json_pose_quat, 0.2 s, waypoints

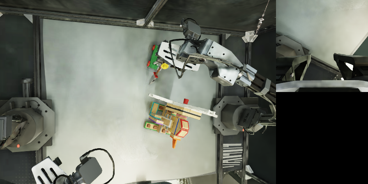R 238 -49 148, 4 1 -100, 30 95 2, 53. L -110 304 198, -5 -2 -100, -85 -52 5, 50. Camera 144 198 711, -3 -24 -97, 1 -97 24
{"right": {"position": [0.238, -0.049, 0.148], "rotation": [0.019, 0.153, 0.988, 0.009], "gripper": 0.053}, "left": {"position": [-0.110, 0.304, 0.198], "rotation": [0.020, 0.871, -0.491, -0.020], "gripper": 0.050}}

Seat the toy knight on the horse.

{"right": {"position": [0.240, -0.050, 0.140], "rotation": [0.017, 0.155, 0.988, 0.002]}, "left": {"rotation": [0.021, 0.871, -0.491, -0.019]}}
